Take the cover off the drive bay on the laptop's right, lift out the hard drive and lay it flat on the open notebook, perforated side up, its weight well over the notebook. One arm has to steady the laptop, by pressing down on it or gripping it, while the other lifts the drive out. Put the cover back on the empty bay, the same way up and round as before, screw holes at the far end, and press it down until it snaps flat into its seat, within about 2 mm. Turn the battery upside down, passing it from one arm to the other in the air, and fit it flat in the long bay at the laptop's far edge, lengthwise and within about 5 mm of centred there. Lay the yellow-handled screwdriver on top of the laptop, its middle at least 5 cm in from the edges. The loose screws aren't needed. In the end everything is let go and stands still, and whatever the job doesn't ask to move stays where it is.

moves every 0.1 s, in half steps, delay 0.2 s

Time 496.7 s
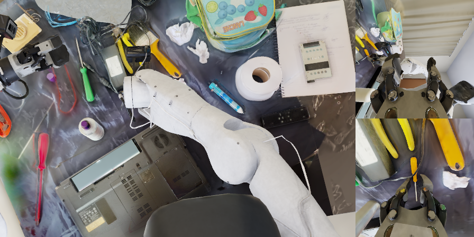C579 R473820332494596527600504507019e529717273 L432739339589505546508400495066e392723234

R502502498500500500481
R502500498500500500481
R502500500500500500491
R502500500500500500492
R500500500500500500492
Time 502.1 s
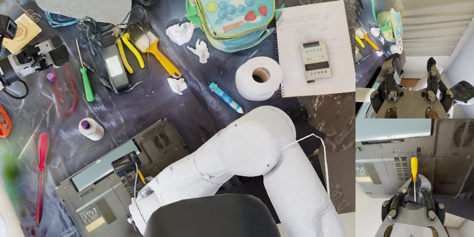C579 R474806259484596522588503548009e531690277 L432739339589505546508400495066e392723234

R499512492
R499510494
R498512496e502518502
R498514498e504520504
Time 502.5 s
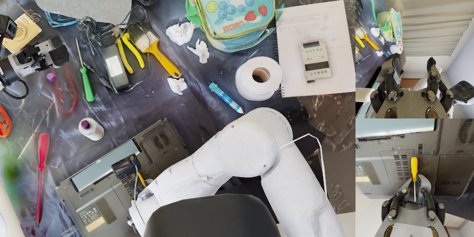C579 R474809258484596522588503548009e531692277 L432739339589505546508400495066e392723234

R498508500
hold
hold
hold
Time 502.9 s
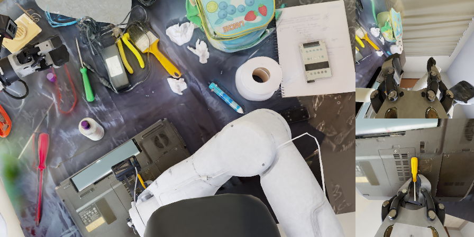C579 R474810257484596522588503548009e531695277 L432739339589505546508400495066e392723234

hold
R502502502500498500522
R502502500500498500522
R500500500500500500518
R504502500500500500505
R504502500
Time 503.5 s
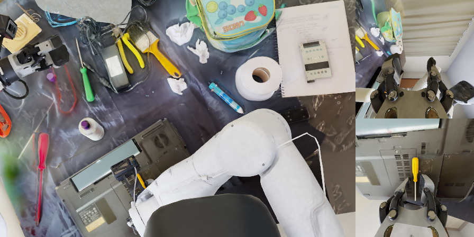C579 R473810257483596522587504549028e531695277 L432739339589505546508400495066e392723234

R504502500
R504502500
R504478502
R506454505
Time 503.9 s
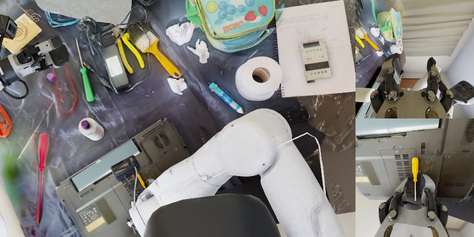C579 R473810257483596522587504549029e531694278 L432739339589505546508400495066e392723234

R514436520
R529434535
R539434548
R541432550e547408495
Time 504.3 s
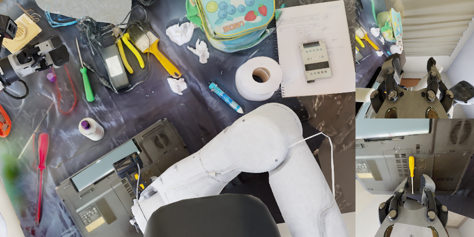C579 R477802260484596522587504549030e536687279 L432739339589505546508400495066e392723234

R543432551e544402484
R547432557
R526458537
R505484513e505478490
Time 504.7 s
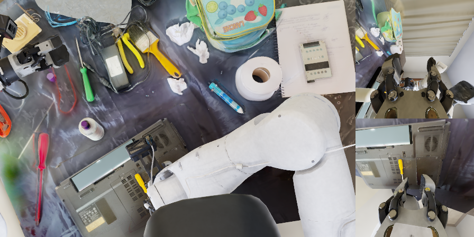C579 R487787270484596521587504549030e546671279 L432739339589505546508400495066e392723234

R496498498e491492493
hold
hold
R496498498
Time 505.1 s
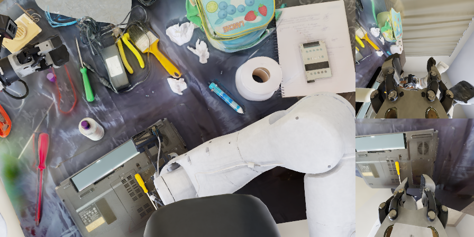C579 R488786272484596522588504548030e549666277 L432739339589505546508400495066e392723234

R498498496
R498500498
hold
hold
hold
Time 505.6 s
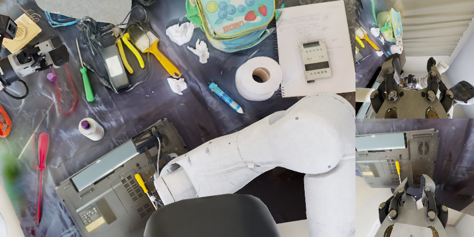C579 R488785272483596522587504549030e549666277 L432739339589505546508400495066e392723234

hold
hold
hold
hold
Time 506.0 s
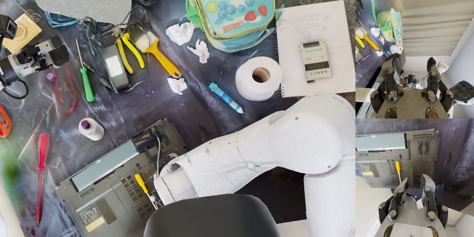C579 R488785272483596522587504549030e549666277 L432739339589505546508400495066e392723234

hold
hold
hold
hold
